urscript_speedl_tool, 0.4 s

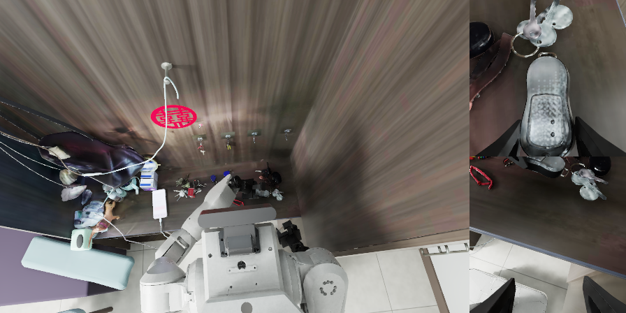R 220 1420 196, -30 67 68, 92 0 40, 59. L 101 1456 384, 61 79 -4, -8 1 -100, 46. Camera 1520, -1 93 38, 100 1 0

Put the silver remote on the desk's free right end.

speedl(in_tool([0.000, 0.000, 0.000, 0.00, 0.00, 0.00]), a=5) # right
rq_move(86) # right
speedl(in_tool([-0.005, -0.010, 0.103, 0.01, 0.07, 0.01]), a=5) # left
rq_move(179) # left
